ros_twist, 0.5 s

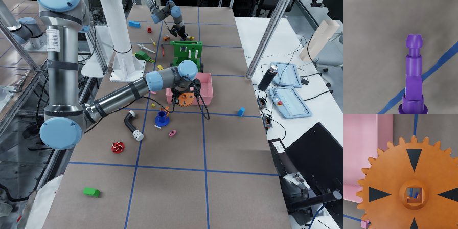R 394 -492 274, -19 36 -91, 3 -93 -37, 53. L 448 410 52, 26 25 -93, -69 72 0, 14. Camera 420 -1132 1012, -3 57 -82, 100 5 0

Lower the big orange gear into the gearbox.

right_twist: {linear: {x: -0.001, y: -0.001, z: -0.001}, angular: {x: -0.01, y: 0.01, z: 0.00}}
right_gripper: {position: 0.013}
left_twist: {linear: {x: 0.000, y: 0.000, z: 0.000}, angular: {x: 0.00, y: 0.00, z: 0.00}}
left_gripper: {position: 0.000}
